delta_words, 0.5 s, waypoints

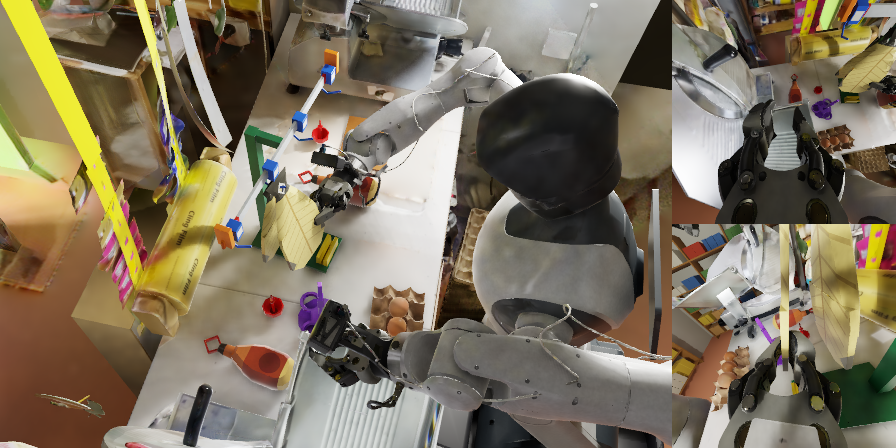R -42 1157 770, -50 0 -87, -83 30 47, 9. L -16 926 374, -75 58 31, 38 0 93, 23. Camera 1335, 0 84 55, 100 -1 0

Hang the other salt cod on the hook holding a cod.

R left 11 down 4 away 4 tipaway 2 cw 1 tipleft 3 close 9 L right 0 tipaway 0 open 1
